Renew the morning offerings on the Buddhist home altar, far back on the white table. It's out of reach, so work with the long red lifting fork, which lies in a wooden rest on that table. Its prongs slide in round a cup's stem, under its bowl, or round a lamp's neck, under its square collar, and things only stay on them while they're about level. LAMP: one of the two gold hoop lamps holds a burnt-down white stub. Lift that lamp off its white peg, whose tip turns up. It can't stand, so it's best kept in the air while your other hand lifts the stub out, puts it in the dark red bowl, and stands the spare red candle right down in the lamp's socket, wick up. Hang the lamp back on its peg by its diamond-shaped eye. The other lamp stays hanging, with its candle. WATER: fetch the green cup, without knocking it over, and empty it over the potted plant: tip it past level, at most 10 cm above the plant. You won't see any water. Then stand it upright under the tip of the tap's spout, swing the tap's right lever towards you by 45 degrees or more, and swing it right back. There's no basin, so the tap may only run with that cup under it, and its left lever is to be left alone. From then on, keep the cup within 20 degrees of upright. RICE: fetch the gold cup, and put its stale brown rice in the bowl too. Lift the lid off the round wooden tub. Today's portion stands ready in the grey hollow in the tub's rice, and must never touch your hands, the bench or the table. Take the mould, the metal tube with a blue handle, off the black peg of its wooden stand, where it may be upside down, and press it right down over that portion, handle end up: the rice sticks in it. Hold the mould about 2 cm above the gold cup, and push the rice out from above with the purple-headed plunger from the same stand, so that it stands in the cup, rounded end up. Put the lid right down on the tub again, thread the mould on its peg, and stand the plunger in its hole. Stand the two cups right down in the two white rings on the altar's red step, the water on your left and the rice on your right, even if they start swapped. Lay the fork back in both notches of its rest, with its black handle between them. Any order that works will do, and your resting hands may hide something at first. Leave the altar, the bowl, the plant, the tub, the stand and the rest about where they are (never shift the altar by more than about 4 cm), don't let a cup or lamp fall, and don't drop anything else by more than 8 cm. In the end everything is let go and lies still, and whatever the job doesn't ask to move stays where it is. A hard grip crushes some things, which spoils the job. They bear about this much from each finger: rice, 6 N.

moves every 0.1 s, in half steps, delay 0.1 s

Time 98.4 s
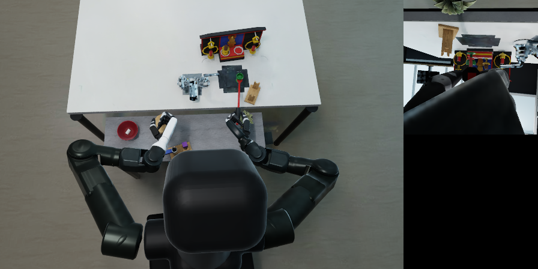C573 R537773351513544589401509510021e604741284 L456764348463549579593512536032e400725297

R460508428501506504490
R460506435501506504490
R461514437498504504490
R471518452e476528496
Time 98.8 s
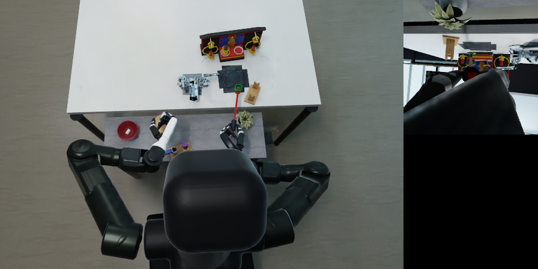C573 R532774339518543588402508516021e600746283 L456764348463549579593512536032e400725297

R480526473e484518498
R489528490499500506490
R492528495
R495532492
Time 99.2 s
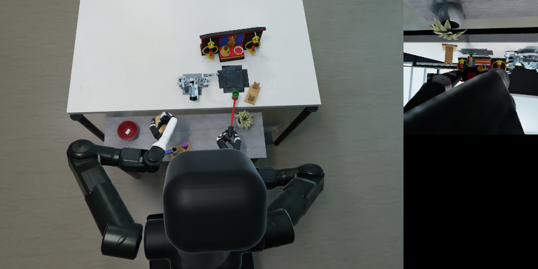C573 R530778336518544588402507516021e598750282 L456764348463549579593512536032e400725297

R496528493
R497522495
R495516496
R494516494
